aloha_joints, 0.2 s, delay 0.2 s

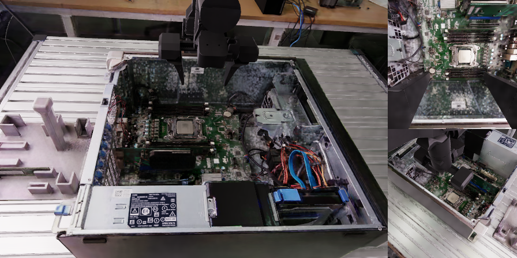R joints 1 98 87 -74 -1 -1, 326 10 168, 8 1 -100, 4 -100 -1, 86. Camera 780 -41 511, -67 6 -74, 0 100 8
[0.026, 1.707, 1.516, -1.297, -0.011, -0.013, 1.00]

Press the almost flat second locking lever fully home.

done
